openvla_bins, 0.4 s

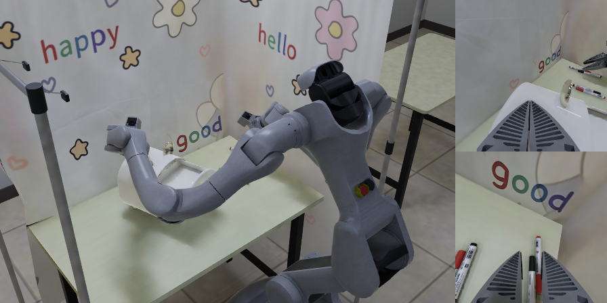R 60 -27 2263, -39 36 85, 48 -71 52, 38. L -311 -1 1916, 9 12 99, 99 7 -10, 0. Camera 1332, 0 -83 -56

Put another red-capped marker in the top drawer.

131 126 141 110 131 134 80 128 128 128 128 128 128 0
